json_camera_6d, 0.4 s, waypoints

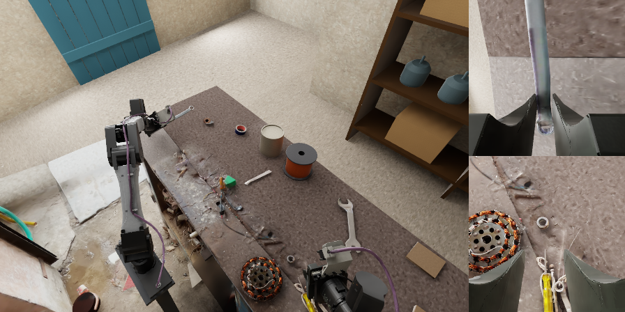R 207 301 691, -19 -35 92, 98 -15 15, 41. L -377 -135 1266, 26 -10 96, 46 89 -3, 16. Camera 845, 0 -70 -72
{"right": {"position": [0.207, 0.301, 0.691], "rotation": [-0.082, -0.925, -0.370, 0.979, -0.145, 0.145], "gripper": 0.041}, "left": {"position": [-0.377, -0.135, 1.266], "rotation": [0.847, -0.453, -0.276, 0.464, 0.886, -0.032], "gripper": 0.016}}

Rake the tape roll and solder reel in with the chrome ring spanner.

{"right": {"position": [0.207, 0.301, 0.691], "rotation": [-0.078, -0.928, -0.365, 0.980, -0.140, 0.145], "gripper": 0.042}, "left": {"position": [-0.362, -0.123, 1.231], "rotation": [0.668, -0.732, -0.130, 0.710, 0.680, -0.181], "gripper": 0.000}}
